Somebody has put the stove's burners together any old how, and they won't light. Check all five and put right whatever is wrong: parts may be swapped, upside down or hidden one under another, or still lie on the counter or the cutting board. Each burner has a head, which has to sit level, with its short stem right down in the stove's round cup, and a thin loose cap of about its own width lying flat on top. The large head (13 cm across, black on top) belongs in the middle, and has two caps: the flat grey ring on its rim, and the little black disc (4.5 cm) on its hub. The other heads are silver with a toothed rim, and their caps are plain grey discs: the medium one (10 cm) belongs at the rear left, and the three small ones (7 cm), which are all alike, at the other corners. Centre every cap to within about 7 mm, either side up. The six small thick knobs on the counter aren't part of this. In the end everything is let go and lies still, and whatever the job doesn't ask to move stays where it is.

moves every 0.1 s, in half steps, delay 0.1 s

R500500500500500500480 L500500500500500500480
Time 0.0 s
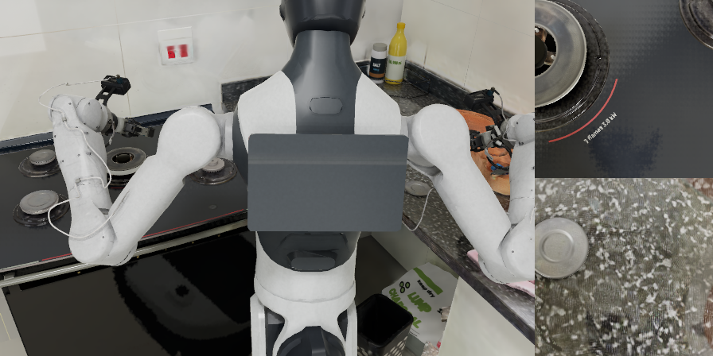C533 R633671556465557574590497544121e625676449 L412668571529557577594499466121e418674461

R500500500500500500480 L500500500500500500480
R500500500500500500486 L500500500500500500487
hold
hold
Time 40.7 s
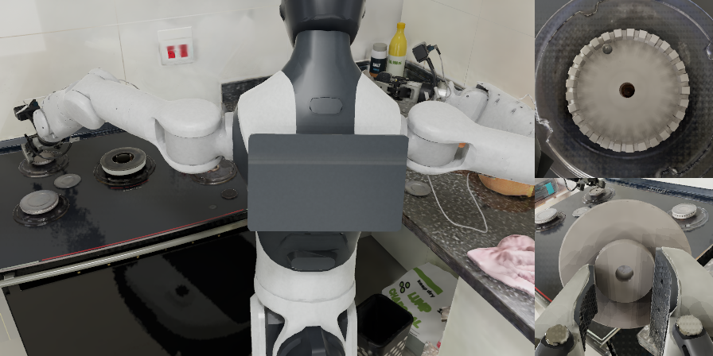C533 R569632567407493537535519592028e656637470 L326706606449569551573503568087e406623523

L498508500
L500508502
L502510502e508504512
L502508502e510504512
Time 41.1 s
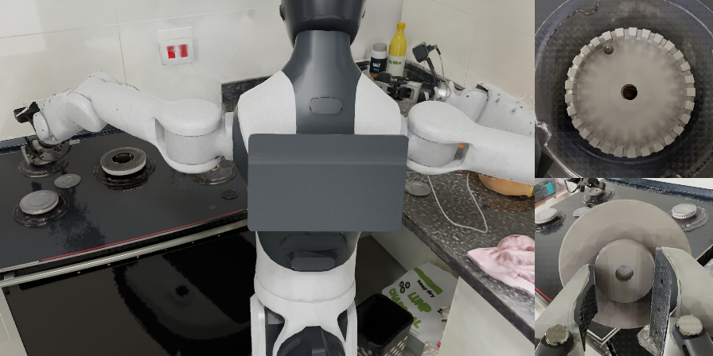C533 R569632567407493537535519592028e656637470 L326708606450569552573502568087e407625524

L498508498
L496510497
L498510500
L500508500
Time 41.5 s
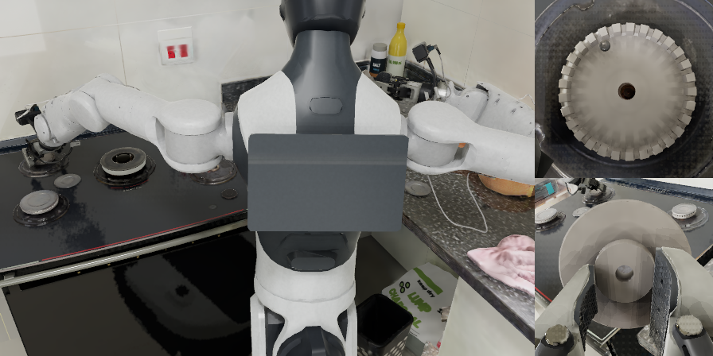C533 R569632567407493537535519592028e656637470 L326710606449569551573503568087e408626525

L502508500
L502508502
L500508502
L500506502
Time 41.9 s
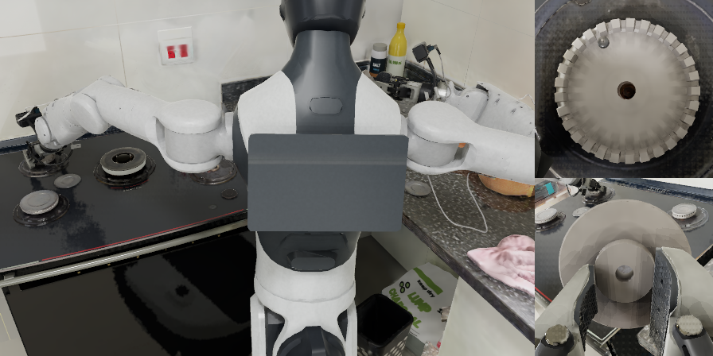C533 R569632567407493537535519592028e656637470 L326712606449569551573503568087e408628526

L500504500500500500460
L502502500500500500460
L500500500500500500460
L500500500500500500460
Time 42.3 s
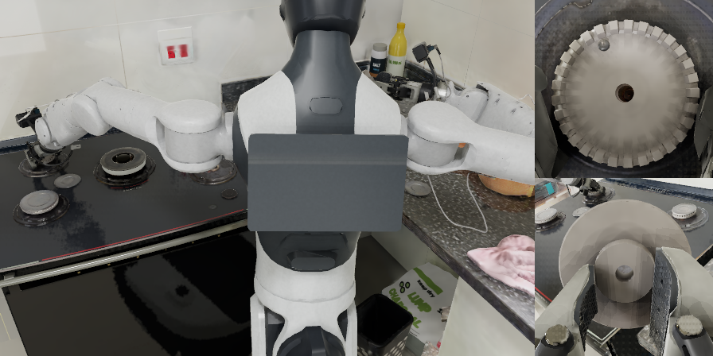C533 R569632567407493537535519592028e656637470 L326712606449569551573504568070e408629526

L500500500500500500460
L500500500500500500460
L500488500
L500476500
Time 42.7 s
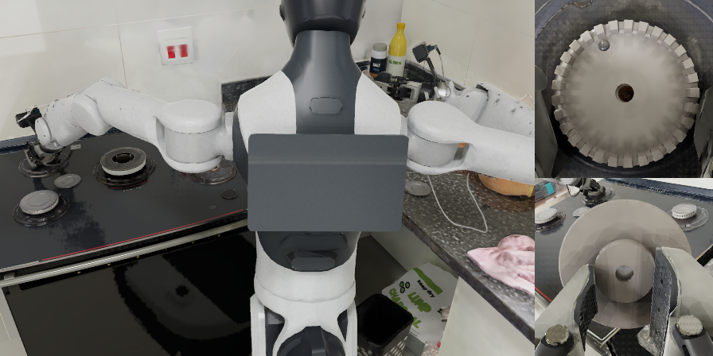C533 R569632567407493537535519592028e656637470 L326712606449569551573504568070e408628526

L498456500
L498444500
L498438502
L498438500
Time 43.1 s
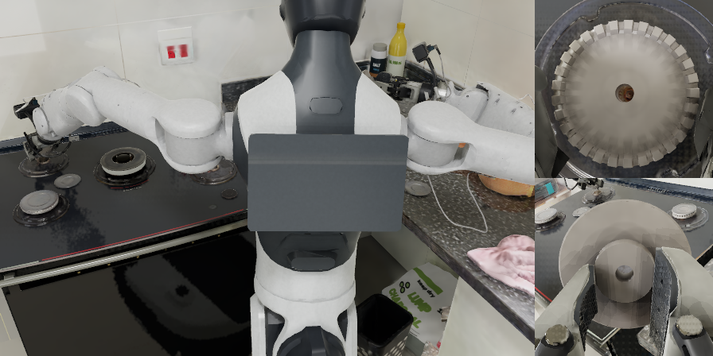C533 R569632567407493537535519592028e656637470 L326703606449569551573504568070e407621524

L498462500
L500484500
L500500498
hold
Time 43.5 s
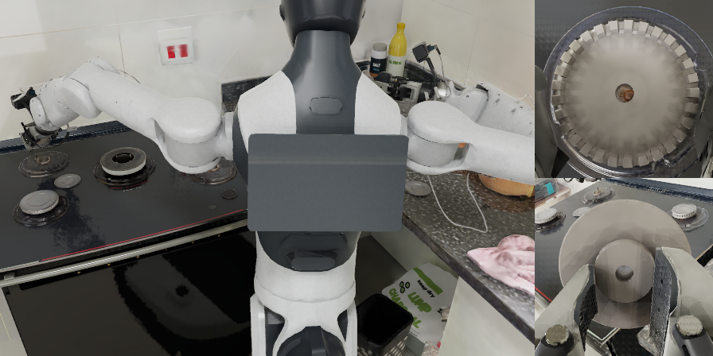C533 R569632567407493537535519592028e656637470 L326697606449569552573503568070e406616522

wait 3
L507500505e502498502
L530504523500508500490e505494507
L567510548502516500490e511488516
L600516566502522498490e520482524
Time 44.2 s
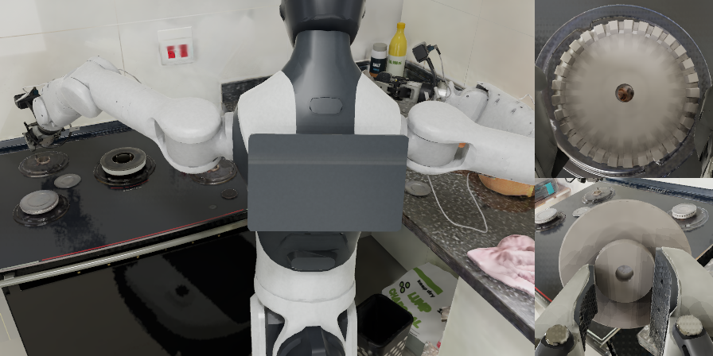C533 R569632567407493537535519592028e656637470 L330698609451569553576503565070e407615523

L633520575500528498490e528476529
L659520578500534500490e533470532
L683520572502538500490e539464533
L699518558502542498490e545458534
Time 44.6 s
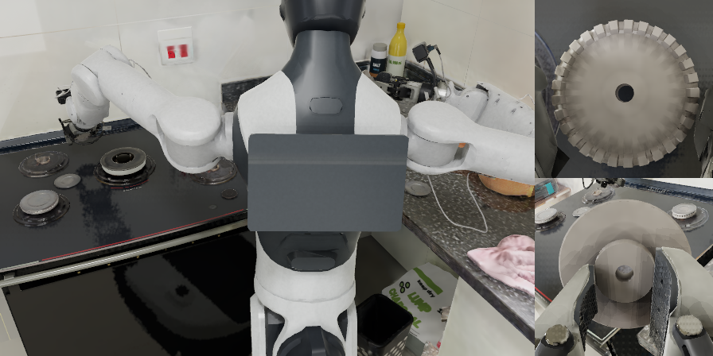C533 R569632567407493537535519592028e656637470 L358701625463568564587502548070e413610529

L710516540500544498490e551454533
L712512518500544500490e556452530
L710510495500542500490e558448526
L700508471498542502490e561448521
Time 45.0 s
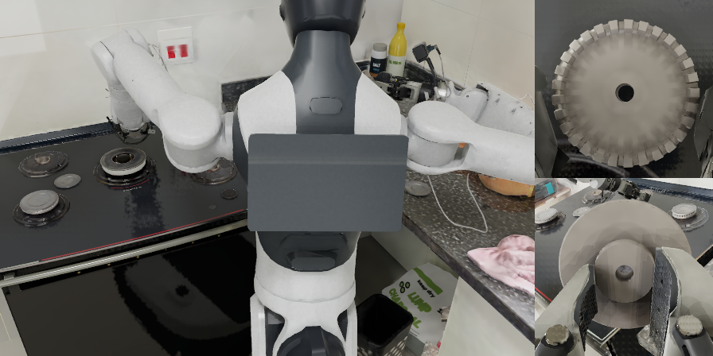C533 R569632567407493537535519592028e656637470 L400704632484566573598501520070e423601535

L685504448498540502490e564448515
L664502431498536502490e565448511
L642502417496532501490e564452507
L619500411496528501490e560456502
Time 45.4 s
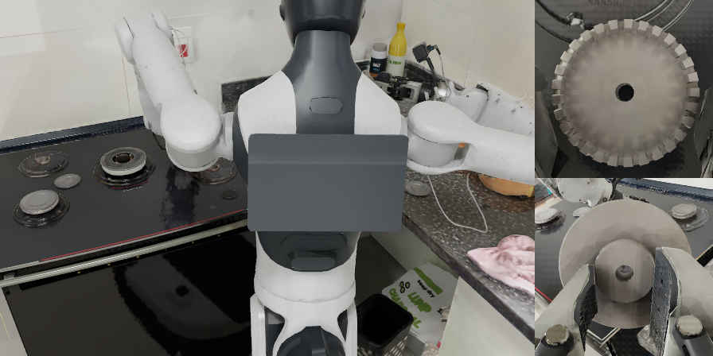C533 R569632567407493537535519592028e656637470 L437704622504566575600502492070e436591538

L597496409496526501490e557460498
L576496412496522501490e552464495
L556494420497516504490e546470494
L540496434497512504490e538476494
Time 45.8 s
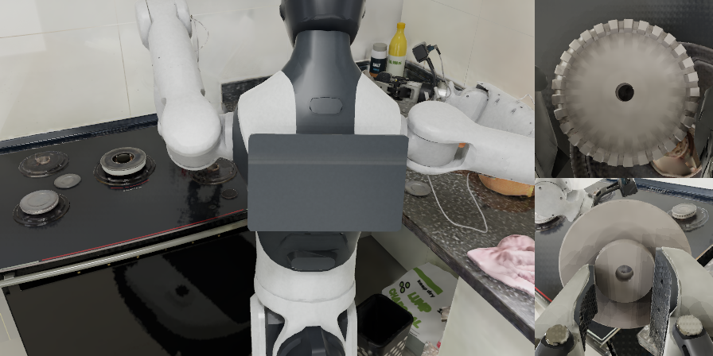C533 R569632567407493537535519592028e656637470 L456703604516568572597503476069e447583538

L527496450498508502490e527484495
L513498470e517490497
L504500487e509494497
L501500496
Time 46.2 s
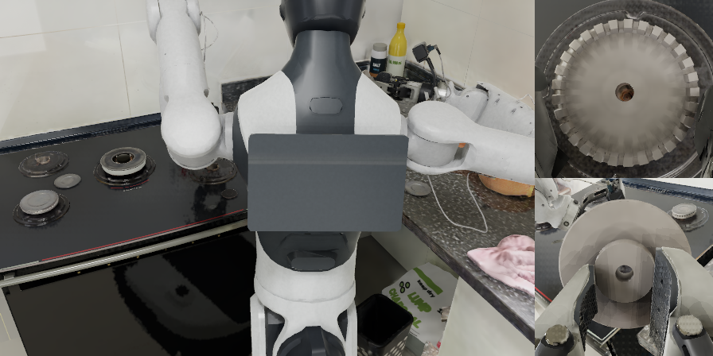C533 R569632567407493537535519592028e656637470 L461702596519569570596503471069e452580537

hold
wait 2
L500504498
L498508500
L498512500
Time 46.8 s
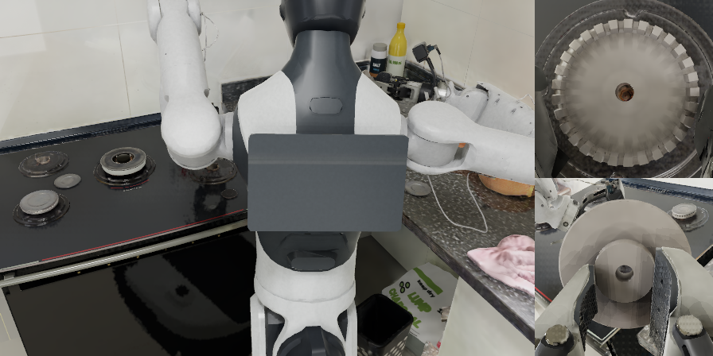C533 R569632567407493537535519592028e656637470 L461703596519569570596503471069e452581538

L498510500
L498510500
L498510500
L498510500
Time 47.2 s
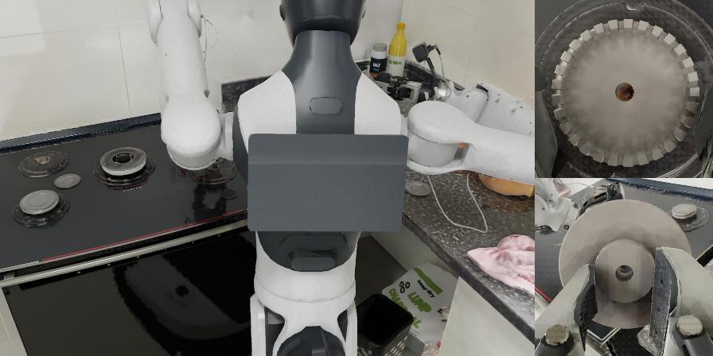C533 R569632567407493537535519592028e656637470 L461705595519569570596503471069e452582539

L498510500
L498510500
L500510500
L500512500
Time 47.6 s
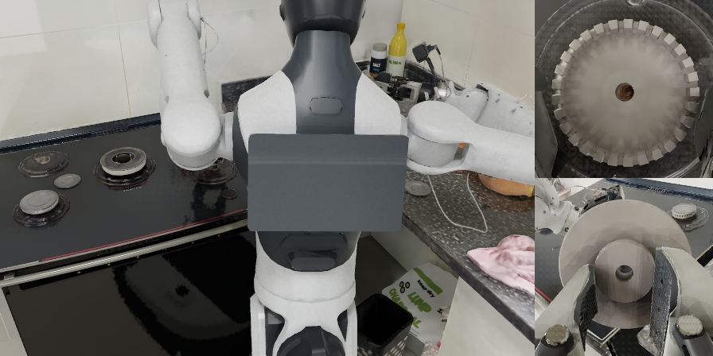C533 R569632567407493537535519592028e656637470 L460707595519569570596504471069e451584540

L502512500
L502510500
L500508500
L500508500
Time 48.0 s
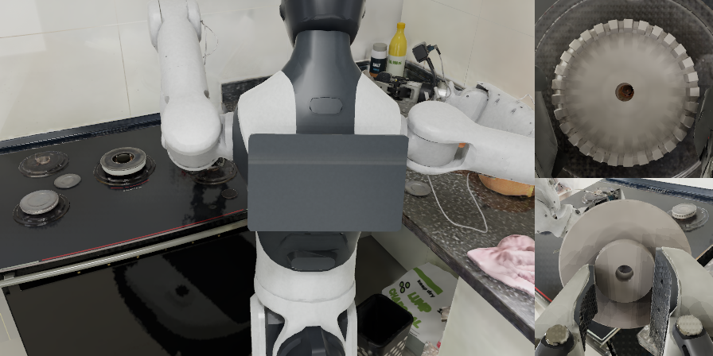C533 R569632567407493537535519592028e656637470 L460709595519569570596504471069e451586541

L500508500
L502508502
L502508502
L500500500
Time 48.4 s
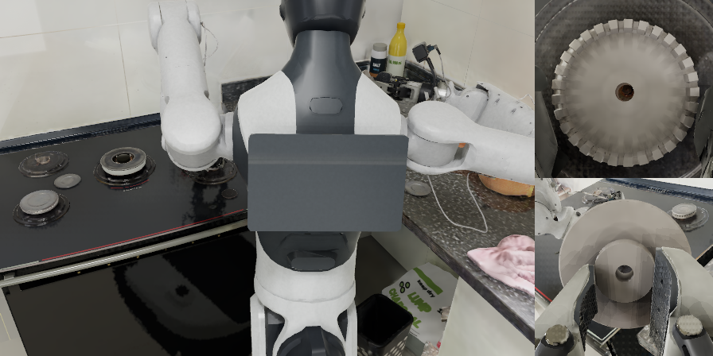C533 R569632567407493537535519592028e656637470 L460710595519569570596504471069e451587542

L500500500
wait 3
L500496502
L500490502
L500492502
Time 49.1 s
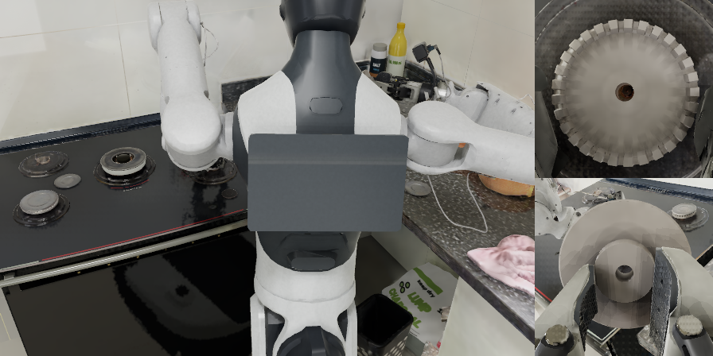C533 R569632567407493537535519592028e656637470 L460709596519569570596504471069e451587542

hold
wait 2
L500500500
L500498502
L500502502
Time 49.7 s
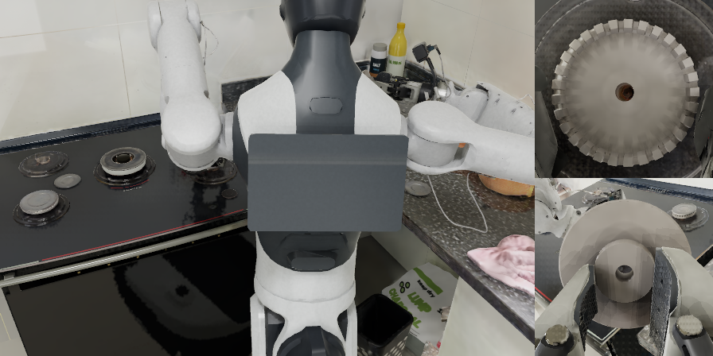C533 R569632567407493537535519592028e656637470 L460709596519569570596503471069e451586542

L500504502
L500508502
L500508502
L500508502
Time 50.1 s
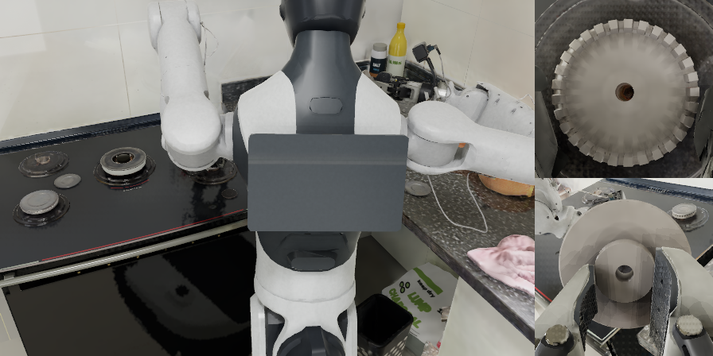C533 R569632567407493537535519592028e656637470 L460710596519569570596503471069e451587542

L502506502
L502506502
L502508502
L502508502
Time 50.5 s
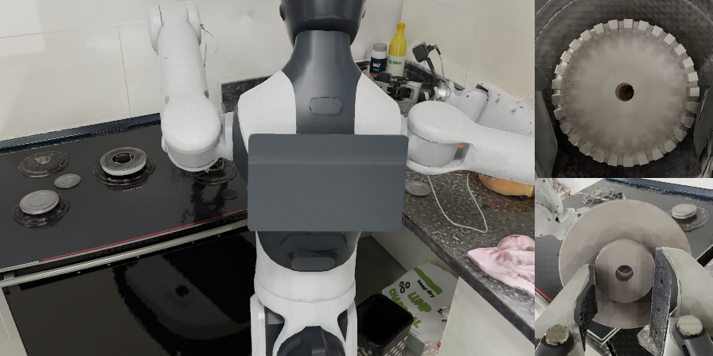C533 R569632567407493537535519592028e656637470 L460711596519569570596503471069e451588543

L502508500
L502508502
L500500500
hold
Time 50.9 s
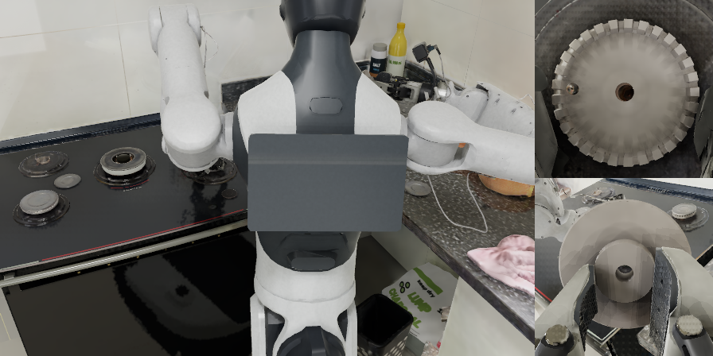C533 R569632567407493537535519592028e656637470 L460712596519568571596504471069e451589543

L500498500
hold
hold
hold
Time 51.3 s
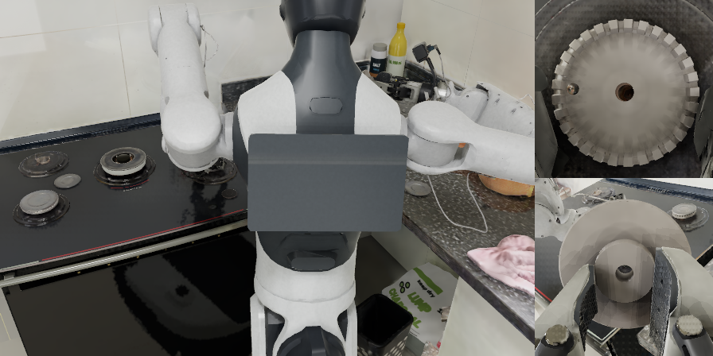C533 R569632567407493537535519592028e656637470 L460712596519569570596504471069e451589543

L500502500502500500516
L500502500502500500516
L500488498500500500513
L500474500
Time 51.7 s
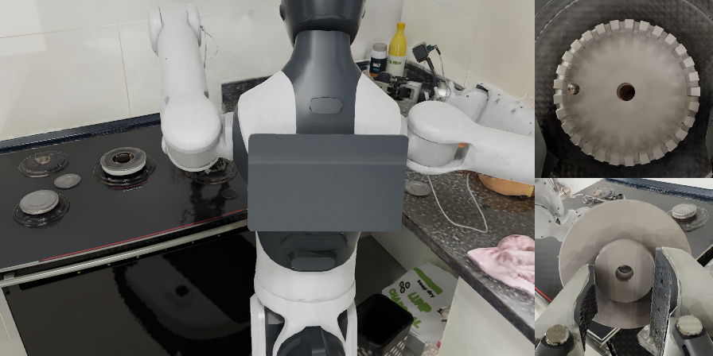C533 R569632567407493537535519592028e656637470 L460712596519568571596504471082e451588542

L500438502500500500537
L500408500502500500536
L501434504504500501524
L499476504502500500506
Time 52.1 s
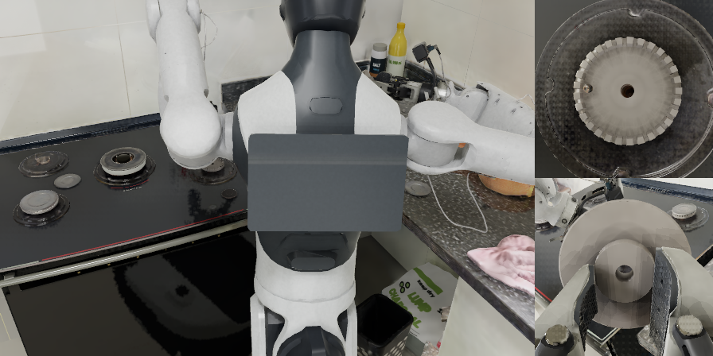C533 R569632567407493537535519592028e656637470 L460700596519568570596503471116e452579536

hold
hold
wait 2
L470496509502492500500e490500498
L390484524508466501500e463500490
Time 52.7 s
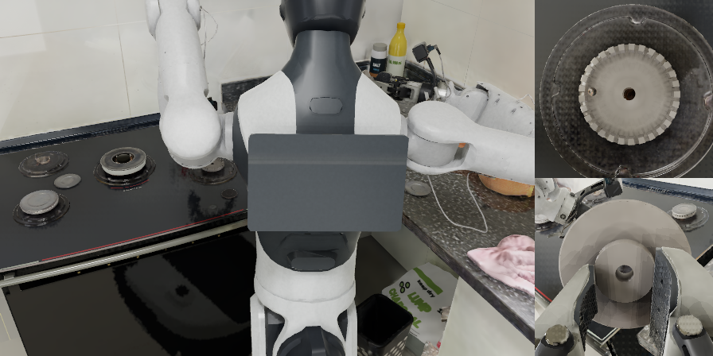C533 R569632567407493537535519592028e656637470 L458698596517568571596503473119e449577533

L285474526512434502500e427502475
L200472496514410502500e400506459
L152484435512394502500e383514446
L289496440506436501500e429512464
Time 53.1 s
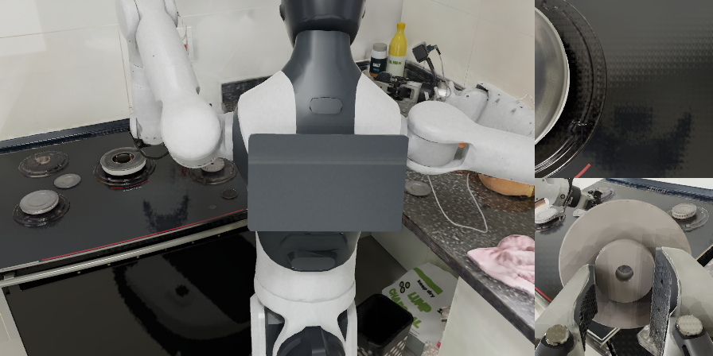C533 R569632567407493537535519592028e656637470 L411694596478562575597504524119e437578528

L302512397502436500500e432518458
L255528330501412496500e412528442
L332526366498440498500e440522459
L380528370498450498500e452522461
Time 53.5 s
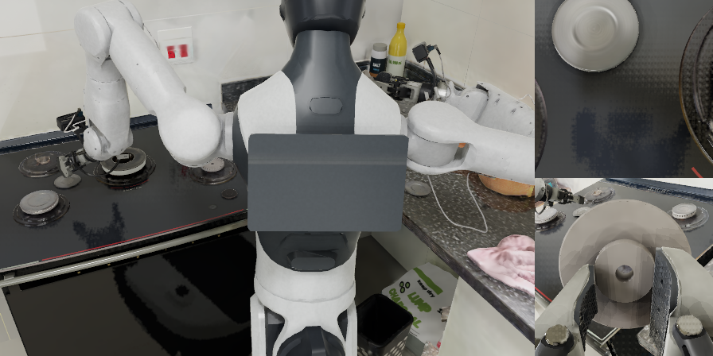C533 R569632567407493537535519592028e656637470 L366697571444562554571503570119e420582519

L378534347499444496500e449528457
L409536365496456497500e459524465
L466512448498482500500e484510485
L493500493
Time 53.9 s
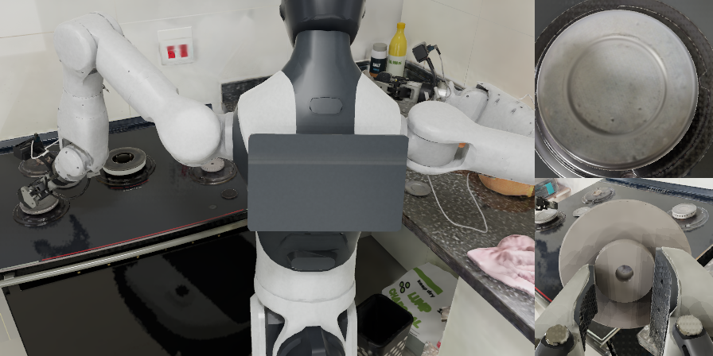C533 R569632567407493537535519592028e656637470 L347703546431564534546503589119e412586512

hold
hold
hold
L498504502
L498508500
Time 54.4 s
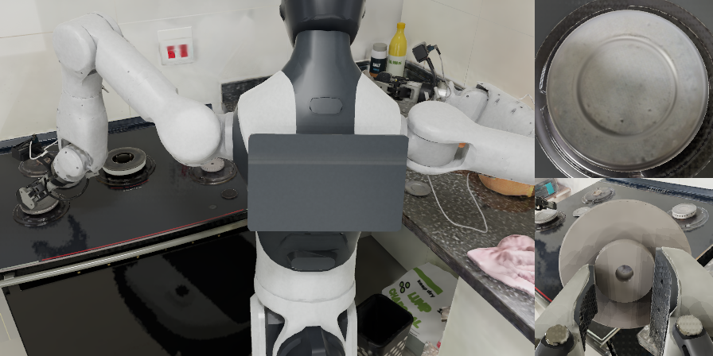C533 R569632567407493537535519592028e656637470 L346703546431564533545504589119e412587512

L501512496
L500510498
L500510500
L498510500
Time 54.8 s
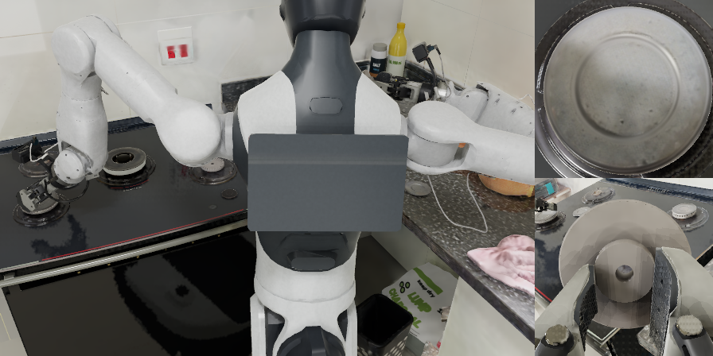C533 R569632567407493537535519592028e656637470 L346705546431564533545503589119e411588512

L498512500
L500510500
L500510500
L500510498
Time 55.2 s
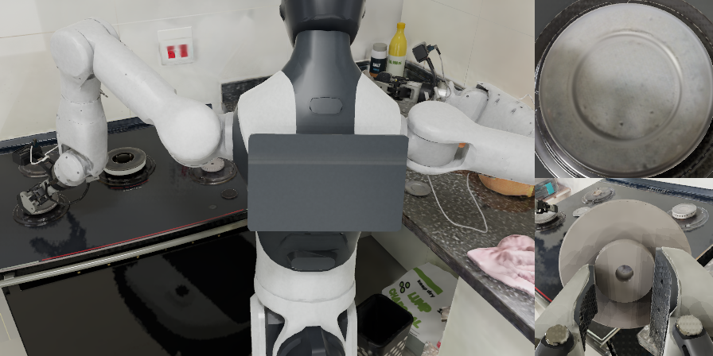C533 R569632567407493537535519592028e656637470 L346707546431564533545503589119e410590512

L500512498
L500512500
L500510500
L500510500
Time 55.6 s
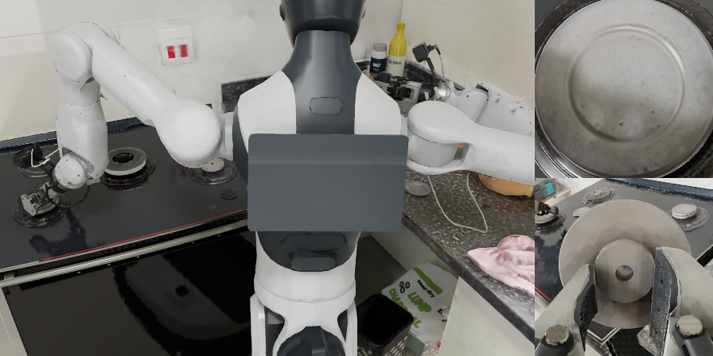C533 R569632567407493537535519592028e656637470 L346708546431564533545503589119e409591512

L500512500
L500512500
L500510498
L500508498
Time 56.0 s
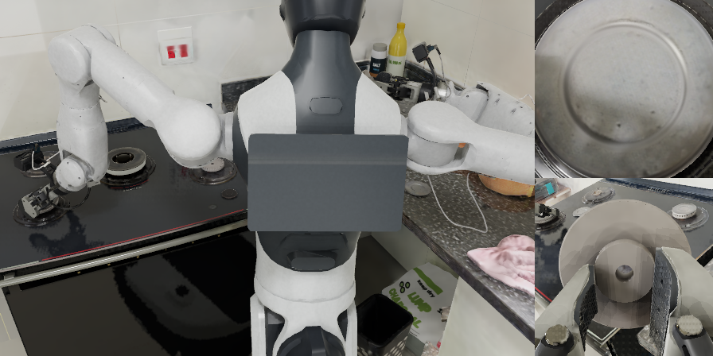C533 R569632567407493537535519592028e656637470 L346710546431564533545503589119e408593512

L500508500
L500508500
L500506500500502500460
L500504498500502500460
